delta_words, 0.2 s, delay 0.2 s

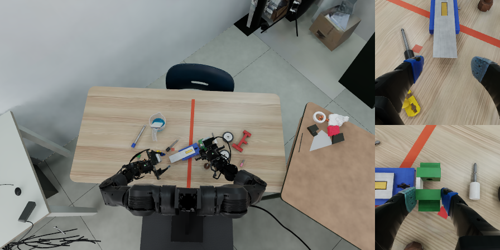R 84 1261 340, -30 71 64, 91 1 42, 30. L -125 1258 261, 79 50 35, 41 0 -91, 62. Camera 1324, -1 94 35, 100 1 0

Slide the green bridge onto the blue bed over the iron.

R right 0 close 30 L right 12 down 5 away 6 tipaway 1 open 1
